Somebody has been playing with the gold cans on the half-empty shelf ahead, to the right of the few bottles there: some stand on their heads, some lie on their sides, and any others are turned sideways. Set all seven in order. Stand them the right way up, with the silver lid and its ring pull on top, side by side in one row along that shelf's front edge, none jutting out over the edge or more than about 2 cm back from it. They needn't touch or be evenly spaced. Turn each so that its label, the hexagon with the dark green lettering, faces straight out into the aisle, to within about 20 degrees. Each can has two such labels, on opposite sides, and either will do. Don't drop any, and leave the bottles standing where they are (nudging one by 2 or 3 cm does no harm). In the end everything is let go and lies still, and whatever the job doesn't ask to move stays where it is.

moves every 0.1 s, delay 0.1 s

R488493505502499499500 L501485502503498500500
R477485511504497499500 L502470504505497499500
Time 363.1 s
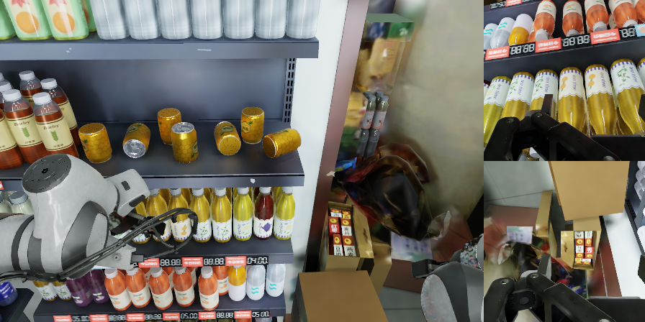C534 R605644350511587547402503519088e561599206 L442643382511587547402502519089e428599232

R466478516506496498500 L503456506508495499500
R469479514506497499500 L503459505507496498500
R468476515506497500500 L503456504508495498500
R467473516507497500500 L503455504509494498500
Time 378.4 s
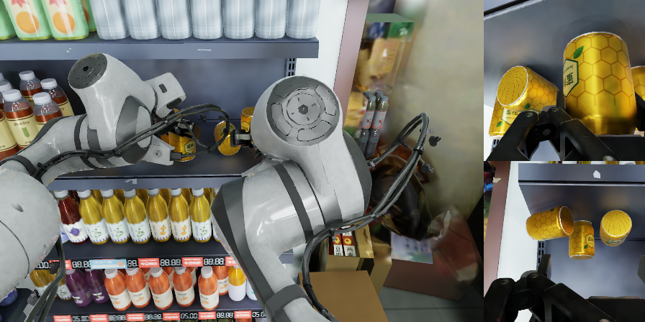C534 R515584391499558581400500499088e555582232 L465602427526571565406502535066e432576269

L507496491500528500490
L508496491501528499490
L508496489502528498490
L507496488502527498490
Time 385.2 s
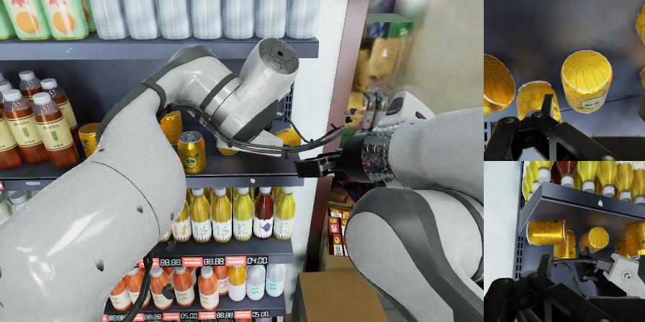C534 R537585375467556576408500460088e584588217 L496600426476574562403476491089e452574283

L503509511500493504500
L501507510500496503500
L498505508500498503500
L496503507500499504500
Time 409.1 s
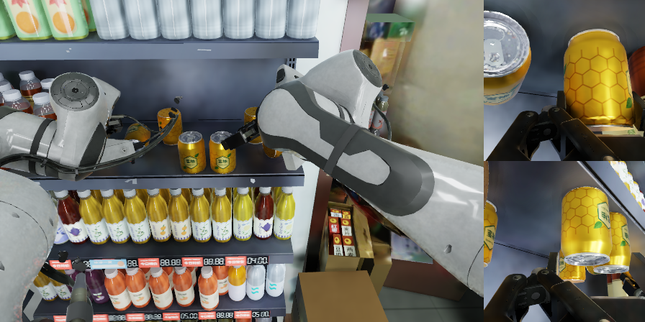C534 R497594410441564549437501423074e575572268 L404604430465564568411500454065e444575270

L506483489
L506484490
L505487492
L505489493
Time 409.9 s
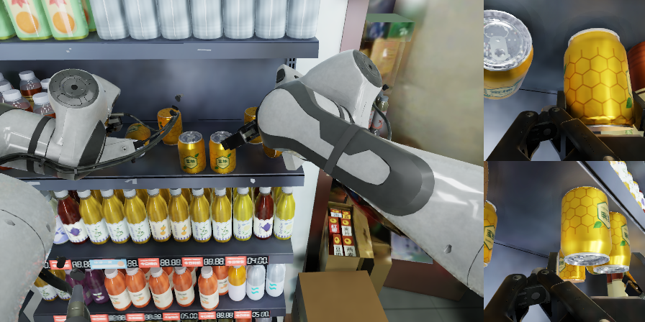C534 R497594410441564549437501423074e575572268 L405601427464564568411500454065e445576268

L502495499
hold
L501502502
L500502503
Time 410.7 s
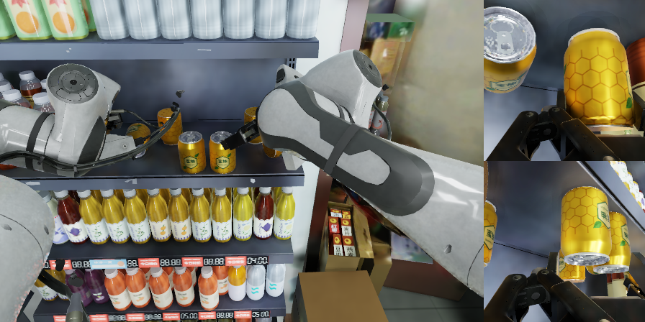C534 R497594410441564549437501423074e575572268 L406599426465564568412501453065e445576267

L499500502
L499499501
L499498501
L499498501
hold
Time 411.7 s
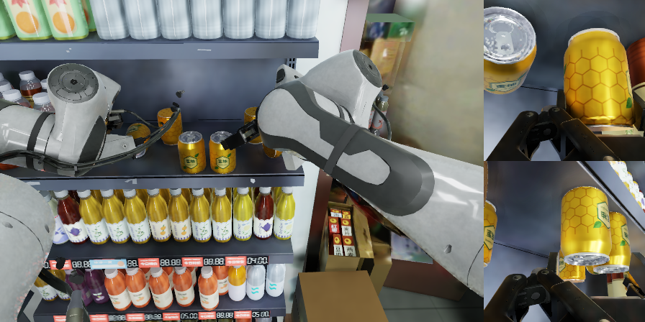C534 R497594410441564549437500423076e575572268 L406600427465564568411500454065e445576267

R506495499489512515511
R505497498479522521500
R504499497470530526500
R504499496466533528500
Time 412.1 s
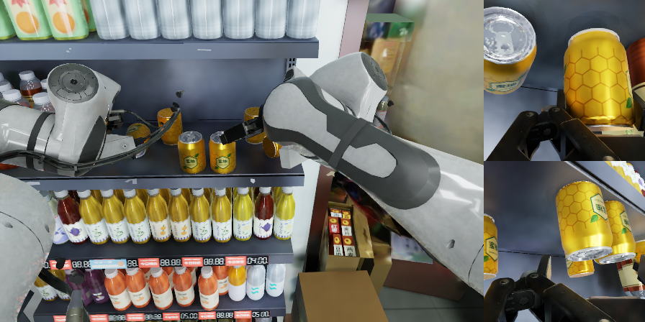C534 R497593411437561549428480433088e575572268 L406600427465564568411500454065e445576267

R504499496465535529500
R504500496464536530500
R503500496466533527500 L508491491503503496490
R503501496469530525500 L516482483505505492490
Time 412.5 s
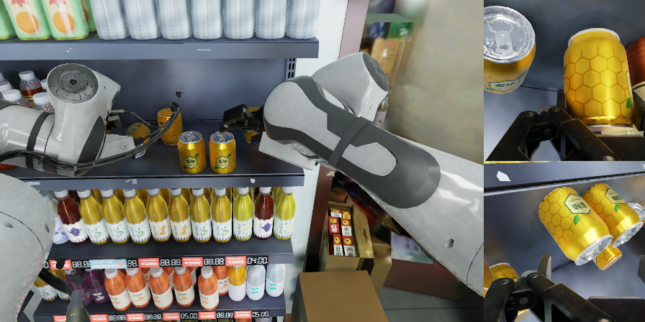C534 R497592411437560549423441475088e575572268 L406599427465564568411501454065e444576267

R504501496473526522500 L521475475507506490490
R504501496474525521500 L528471468508508488490
R504501496473525521500 L533472464508509487490
R504501496475524519500 L534478464507509486490
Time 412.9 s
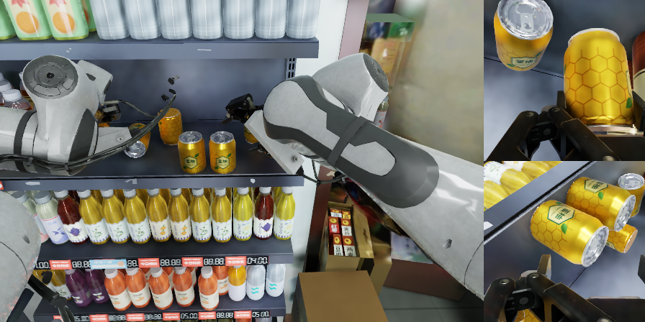C534 R497592411437560549438423515088e574572268 L411591424474561575410512459065e443578261

R503501495474524520500 L538483465506509485490
R503501495473525521500 L541486467505509485490
R503501495475523520500 L541489470504509486490
R507496494481515519500 L545491475504510486490
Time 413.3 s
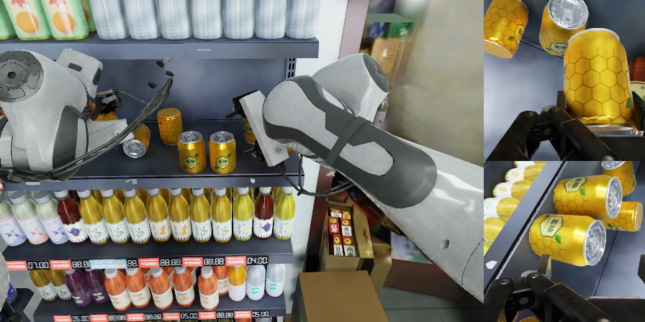C534 R497592411438560550463421549088e574572267 L420582417488556582409528468065e439583252

R510492493487508518500 L549493480504510485490
R513488492491504517500 L550495484504510485490
R515487491493501517500 L553496488504510484490
R514486489494500518500 L554496490505510484490
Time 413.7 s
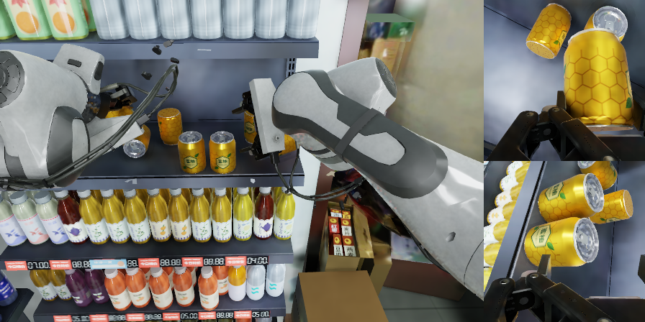C534 R499590412432554549484423562088e574572267 L433577413502552586411540478065e434586248

R513486488496498517500 L553497492505509484490
R511487487496497517500 L554499493506509483490
R510487487497497517500 L554500494506509483490
R508487487497497517500 L553501494505509484490
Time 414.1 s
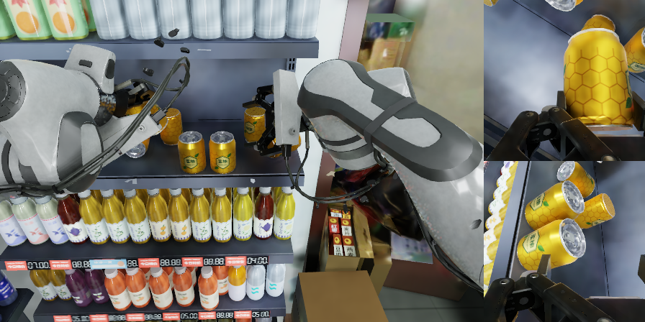C534 R502586412425545548497425566088e575572266 L445574413515546588415551488065e430586247

R507486487497496517500 L553502493505510483490
R506485487497495518500 L554502493505510483490
R506485487497495517500 L552502494505509483490
R507484487497495517500 L553504495504509483490
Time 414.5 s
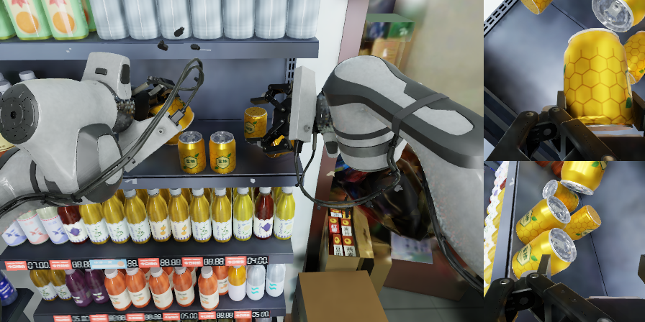C534 R504582411417533546511429569088e577572265 L460572414528536589422563499065e425587248

R507483487498495517500 L553504496504509483490
R506483487498495516500 L550505497503509484490
R505487487499495512500 L539505497502507487490
R502491488500496507500 L534505497501506488490
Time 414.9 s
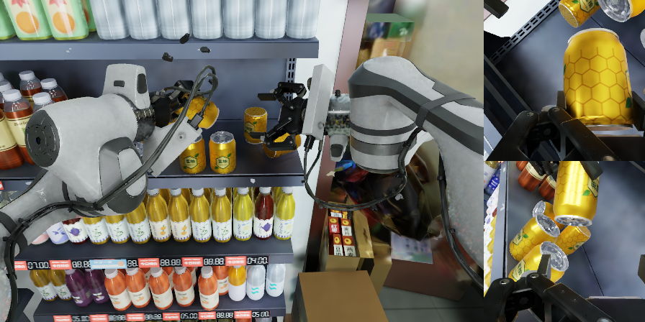C534 R507578411412519543522435573088e578572265 L475572414540524588433574511065e418585253

R500494489501496504500 L529504497500505490490
R499495489501496502500 L528503496500505490490
R499495490502496502500 L526503496500505491490
R500496490502497501500 L524503496500505492490
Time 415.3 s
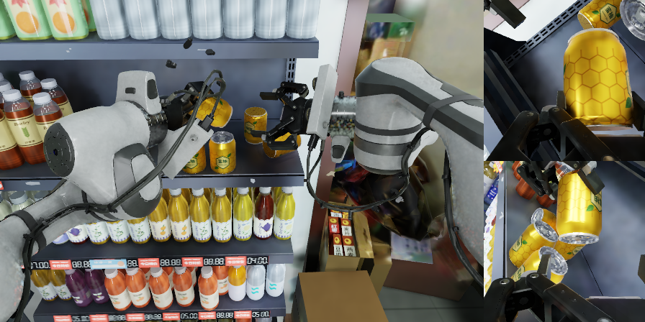C534 R508577410411516542524437574088e579572265 L481572415545519587439578514065e415584257

R500497492 L521504496499504493490
R500498494 L520504495499504494490
R500499496 L519503495499504494490
L519503494500504494490
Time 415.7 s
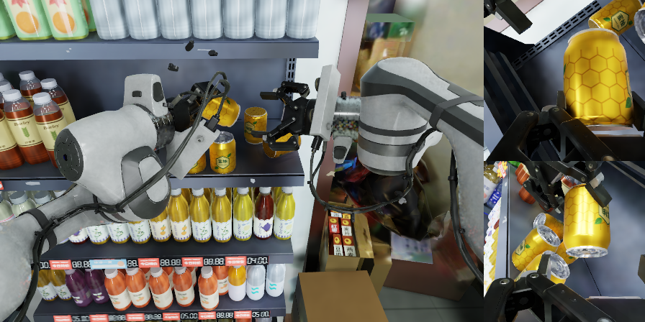C534 R508576408409514540523436573088e580572264 L485572415548516586443581517065e412583261

L517503494500504494490
L514504494499503495490
L512504494499503496490
L510503494499502497490
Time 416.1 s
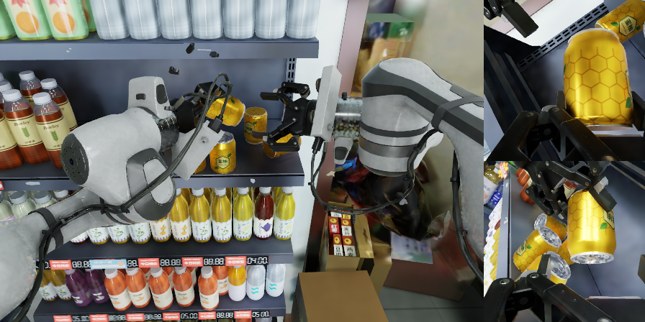C534 R508576407409514540522436573088e580572263 L488572416550513586446582518065e411583264

L509502494499502497490
L509503494499502498490
L508503494499502498490
L505502496
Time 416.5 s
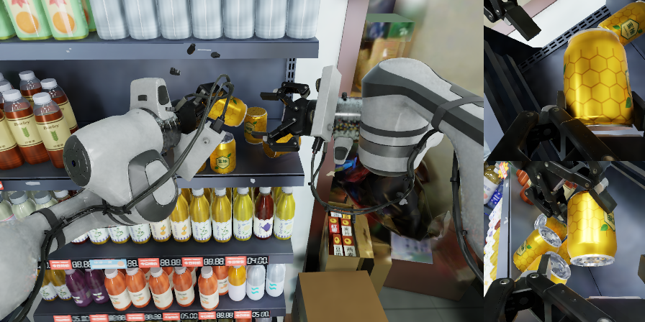C534 R508576407409514540522436573088e580572263 L489572415551513585447583519065e410583264

L502501497
hold
L498499499
L498499498
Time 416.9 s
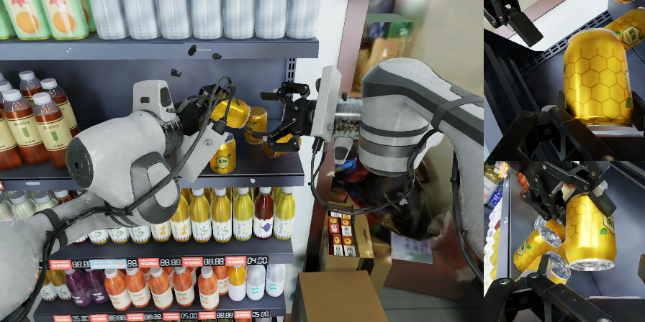C534 R508576407409514540522436573088e580572263 L490573415551513585449584518065e410583265

L499499498
hold
hold
hold
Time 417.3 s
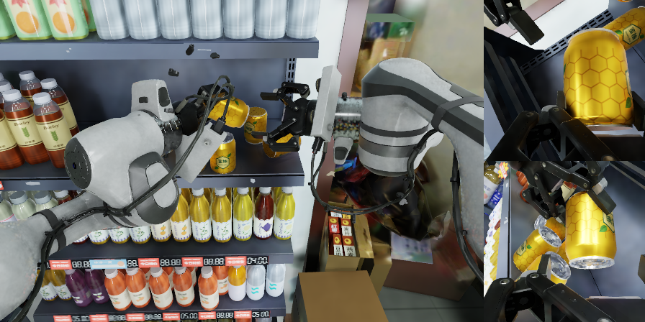C534 R508576407409514540522436573088e580572263 L490573414551512585449584519065e409583264

hold
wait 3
R487500509498500500495
R475502517497499499495
R466502523496499499500
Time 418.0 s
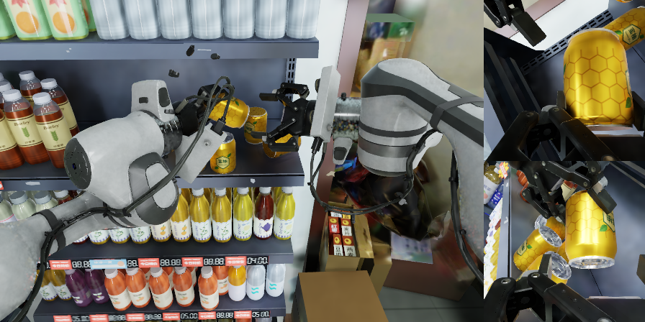C534 R507576408409514539522436574085e579572264 L490573414552512585449584519065e409583264

R462503526496500499500
R462503526
R470501521
R479499516
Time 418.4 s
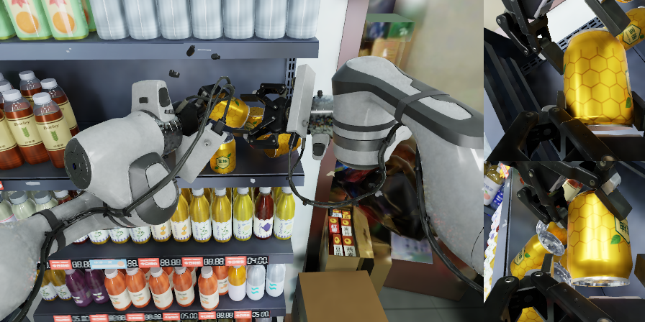C534 R496578412409516537520437575083e576572271 L490573414552512585449584519065e409583264

R489497511
R496495507
R498494505
R499495504
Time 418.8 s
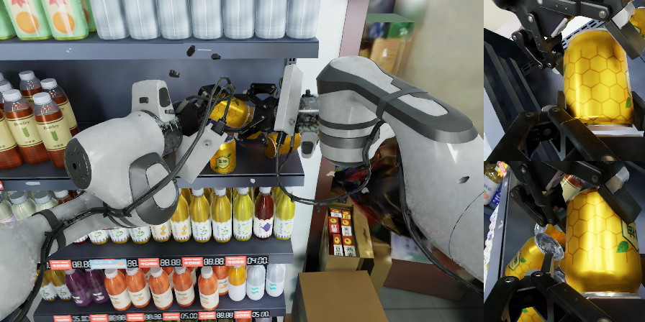C534 R492579415409517538520438576083e574573274 L490573414552513585449584519065e409583264

R498496503
R498499502
R499501501500500500460
R500502501500500500460
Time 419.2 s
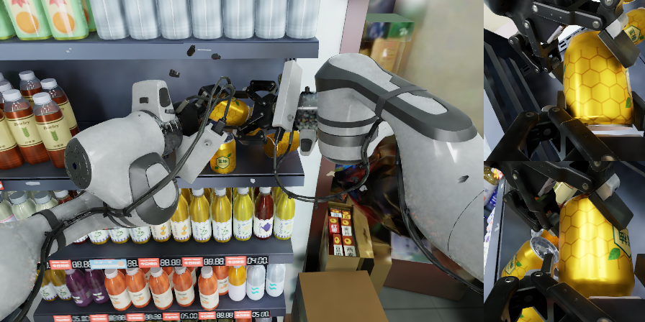C534 R492578416409516538521439576082e574573274 L490573414552513585449584519065e409583264

R501501501500500500460
R501500500500500500460
R502500501501500500460 L499500498500500500517
R502500501501500500460 L498500496500501500517
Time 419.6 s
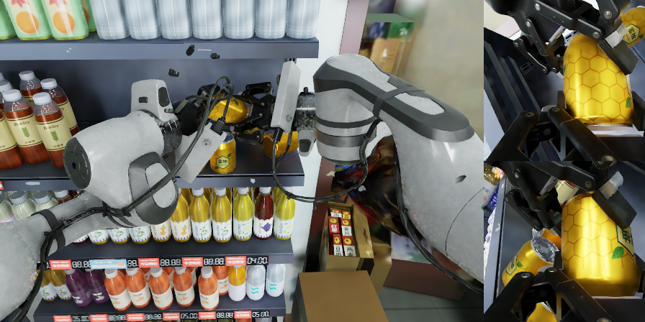C534 R491578416409516538521439576065e573573275 L490573414551513585448584519065e409583264

R502500501501500500460 L492498486500501500517
R502499500 L485497477499500500511
R500496498 L478499467
R500495497 L473501459
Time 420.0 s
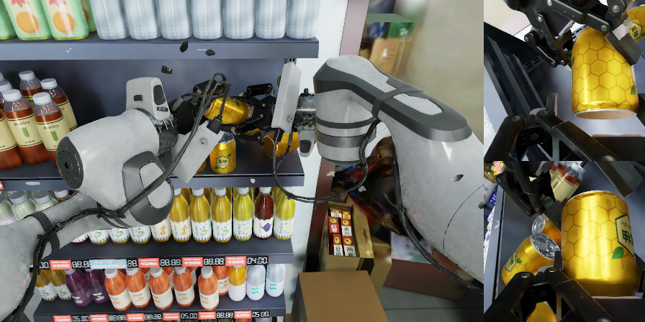C534 R492579417409517539521439576065e573573275 L488570411552512585449584519082e408585261

R500496497 L475503461
R513503494501500495490 L483508472
R526510491501501489490 L490512484
R534515489501501486490 L497514494
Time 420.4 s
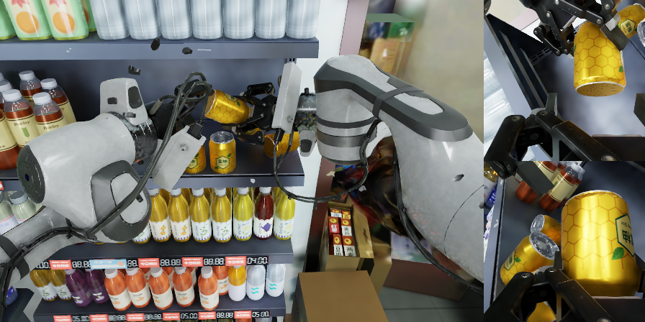C534 R493579417410518539520437575065e573573275 L482567401551511585449584519082e407592250

R540518485501501484490 L500514499
R543522481500500483490 L501512501
R542523479499500484490 L501511501
R541529480499501482490 L500509501
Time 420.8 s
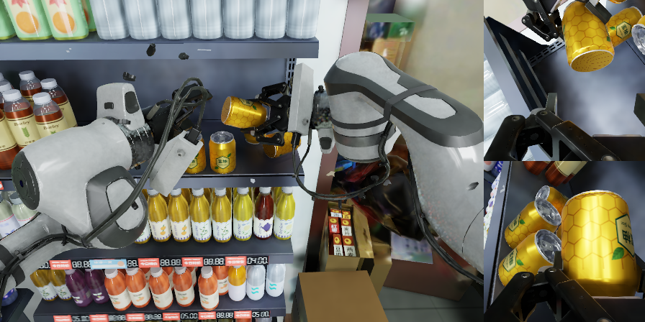C534 R504583417414530543512431571065e575573272 L482569400551512585449584519082e407593248

R538535482500502479490 L500506501
R526530484514493475490 L499502501
R514521486528484472490
R506512488540477470490
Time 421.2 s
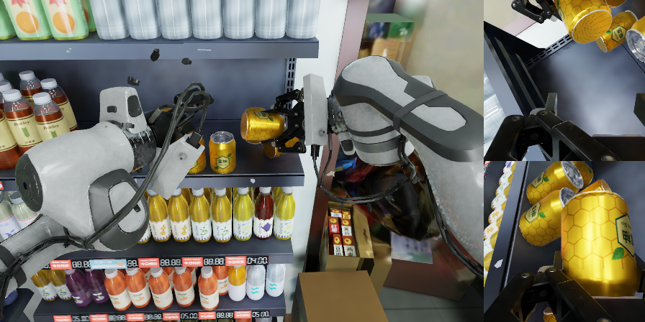C534 R514590416421543544495424565065e577572269 L482571400551513585449584518082e407593248

R504509490545474469490
R503508491547472468490
R503507491548472468490
R502506491549471467490
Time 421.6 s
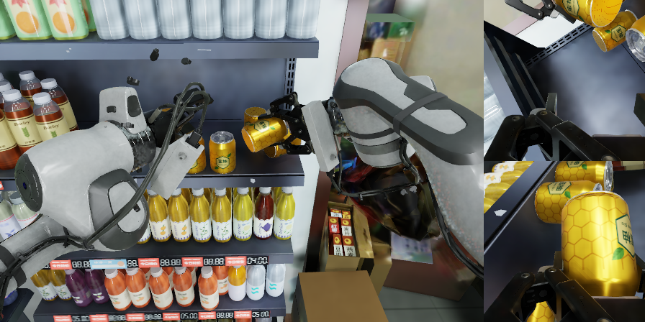C534 R515591415422544544460410519065e577572268 L482571400551513585449584518082e407593248

R502506491549471467490
R502506492549471467490
R502506492549471468490
R502506492549471468490
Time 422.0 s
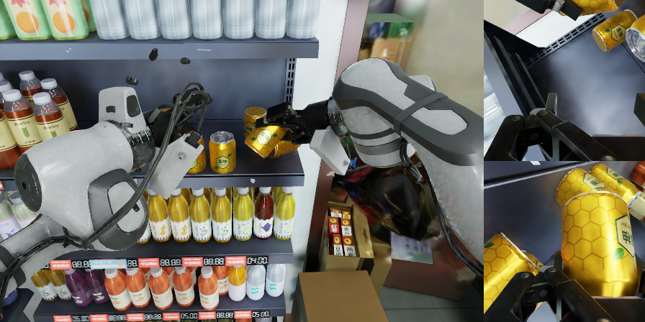C534 R515591415422544544439431461065e578572268 L481571400551513585449584518082e406593248

R503506492550471467490
R499516495535480468490
R494527497521490469490
R487532500510497472490
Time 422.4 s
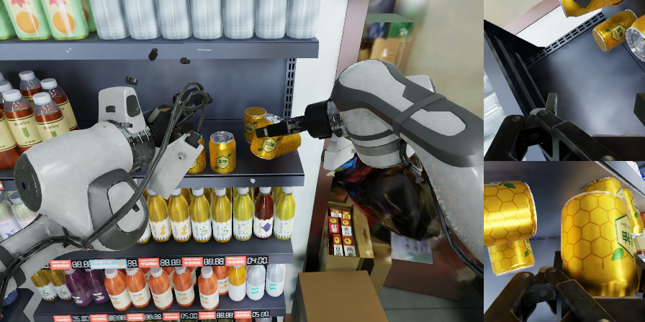C534 R515593415424547545440475424065e578572268 L481571400551513585449584518082e406593248

R482530502505500475490
R484524503502501480490
R487518507501502486490
R491513509500502491490
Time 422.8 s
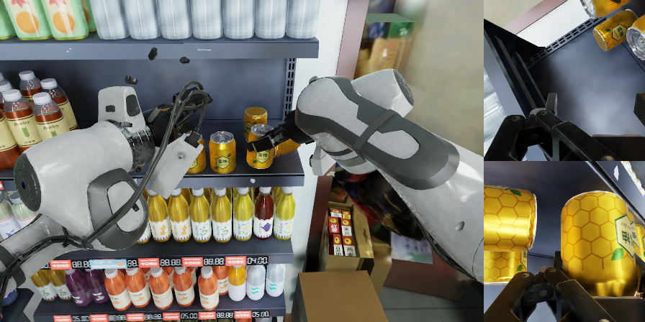C534 R510600415435560547438495421065e576572269 L481571400551513585449584518082e406593248

R494509511500502494490
R494506511500502495490
R496503510500501496490
R496504509500501497490
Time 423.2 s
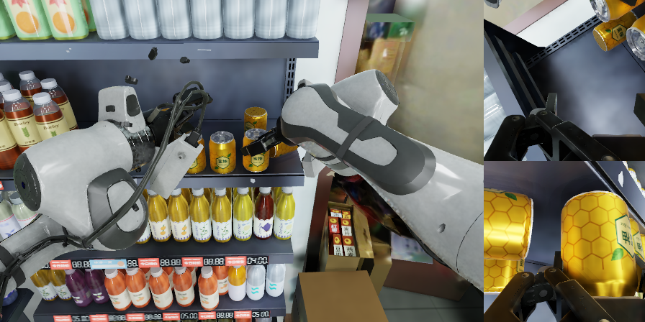C534 R507603417438563548438498422065e574572271 L481571400551513585449584518082e406593248

R496505508501501497490
R496507507501501497490
R496507507
R497505505
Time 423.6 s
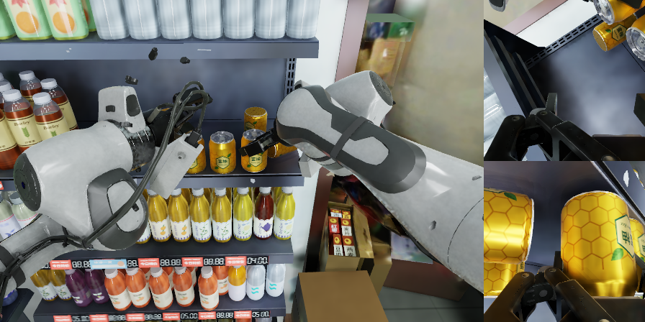C534 R506605418439563548437498422065e574573272 L481571400551513585449584518082e406593248

R498503504
R499501503
R499500502
R499500502
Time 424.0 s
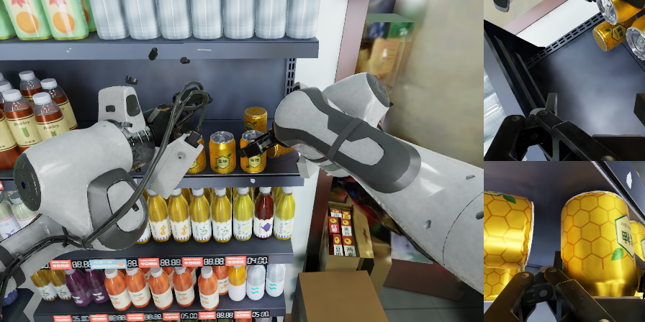C534 R506606419439563548437498422065e573573273 L481571400551513585449584518082e406593248

R498500502
R498500501
hold
hold
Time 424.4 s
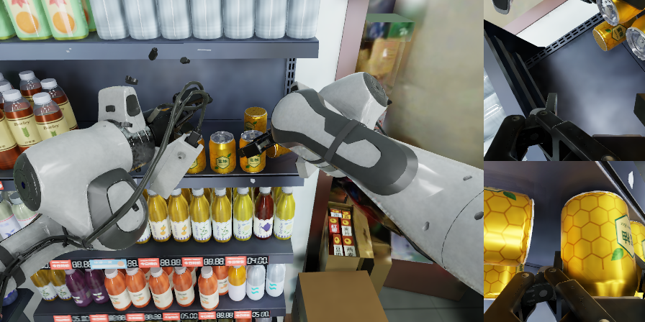C534 R506606419440564549437500422065e573573273 L481571400551513585449584518082e406593248

hold
R502500501
hold
hold
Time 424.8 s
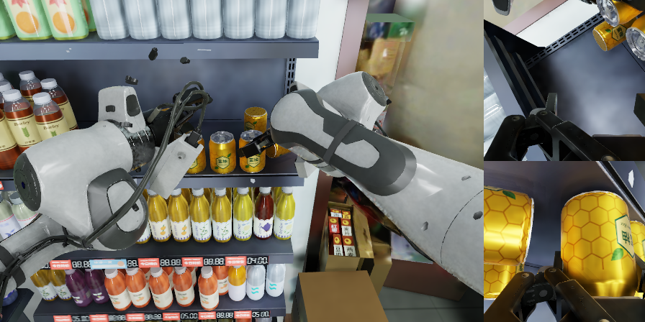C534 R506606419440564549437500422065e573573273 L481571400551513585449584518082e406593248

hold
hold
hold
R499500499499500500514 L490509507499498505507
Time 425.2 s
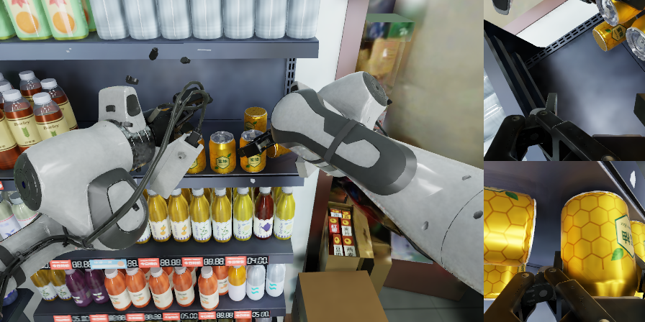C534 R506606419441564549437500423065e573573273 L481571400551513585448584518082e407593248

R500500500499500500510 L479518514498495510507
R500500500500500500510 L471524519497493514505
R503498497499500500505 L463527523496490516500
R506499493 L461528524496489517500
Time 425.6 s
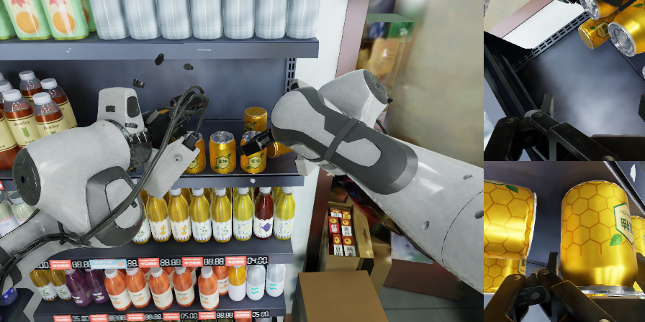C534 R506604420440563549436500423075e573573273 L477575403548519586441580515089e409593247

R508498491 L462526523495489517500
R513493485 L463526522494490518500
R517488480 L463526522494490519500
R519486477 L465524521494491517500
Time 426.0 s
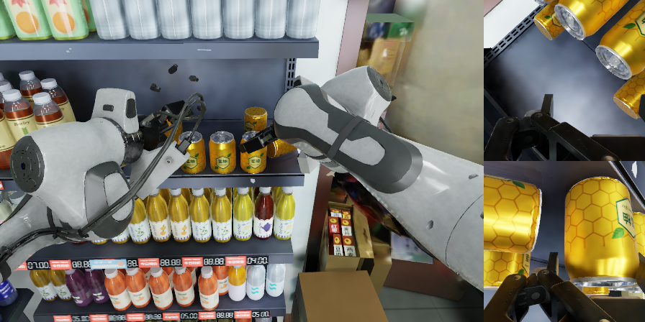C534 R507603420441563550436500423074e573573273 L467583409538530588430571506089e416591246

R521484475 L463524521494491517500
R522485473 L461524521493492518500
R522486474 L461522521493493518500
R517494479 L459521521492494518500
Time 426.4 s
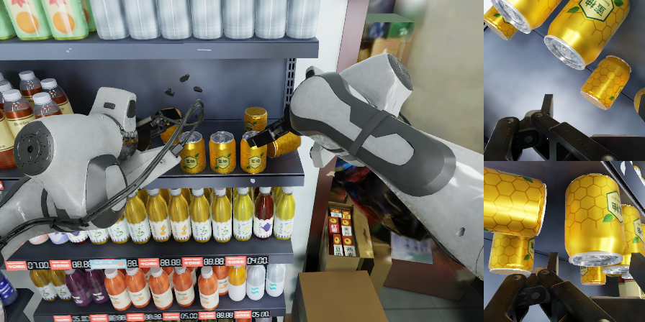C534 R512596416440563550436500423074e576572269 L457590414526541587419559496089e423588247

R511501484 L458520521492495517500
R506507488 L458519520492495517500
R504510490 L467514515494496513500
R503511491 L471512513495497511500
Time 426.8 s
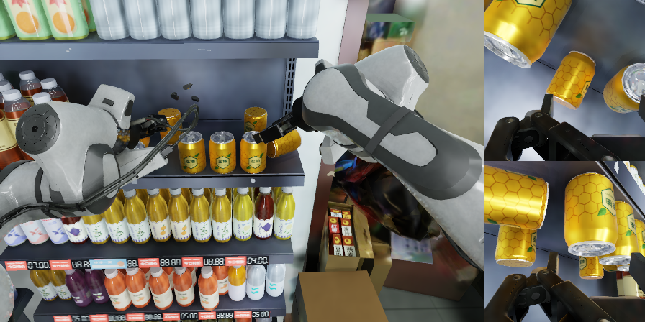C534 R515592413440563550436500423074e578572265 L444597420514553584410542488089e429584251

R503509492 L474510511495498509500
R502506493 L475509510496498509500
R501503494 L476508508496498508500
R500500496 L479507507497498507500
